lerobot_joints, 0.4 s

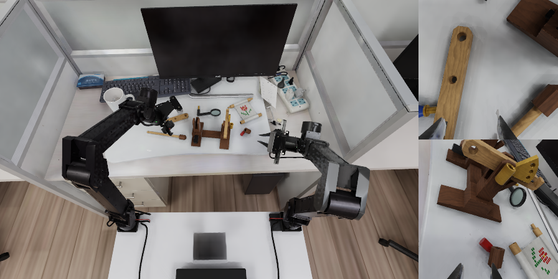R joints -13 79 35 -13 -67 -91, 293 -206 80, 40 85 -34, 82 -18 54, 22. L joints -13 94 69 -34 12 40, 388 169 62, 39 -33 -86, -81 -58 -14, 43. Camera -140 -10 833, 50 1 -87, 0 -100 -1
{"right_j1.pos": -13.0, "right_j2.pos": 78.7, "right_j3.pos": 34.8, "right_j4.pos": -12.8, "right_j5.pos": -67.1, "right_j6.pos": -91.2, "right_grip.pos": 25, "left_j1.pos": -12.8, "left_j2.pos": 94.3, "left_j3.pos": 69.1, "left_j4.pos": -34.1, "left_j5.pos": 12.1, "left_j6.pos": 39.8, "left_grip.pos": 49}

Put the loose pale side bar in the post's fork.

{"right_j1.pos": -13.0, "right_j2.pos": 78.7, "right_j3.pos": 34.8, "right_j4.pos": -12.8, "right_j5.pos": -67.1, "right_j6.pos": -91.2, "right_grip.pos": 27, "left_j1.pos": -9.9, "left_j2.pos": 102.1, "left_j3.pos": 80.2, "left_j4.pos": -42.8, "left_j5.pos": 16.1, "left_j6.pos": 50.4, "left_grip.pos": 50}
